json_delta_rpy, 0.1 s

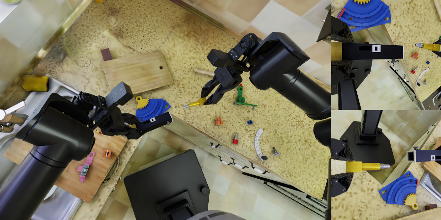R 430 -215 171, -30 45 -84, 93 -8 -37, 22. L 413 60 165, -34 -57 -74, -91 1 42, 32. Camera 363 79 799, 13 -20 -97, -36 -92 14

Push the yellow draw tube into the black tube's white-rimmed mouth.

{"right": {"position": {"x": -0.6, "y": 2.2, "z": 2.5}, "rotation": {"roll": 0.2, "pitch": 0.2, "yaw": 0.3}, "grip": 0.00}, "left": {"grip": 0.00}}
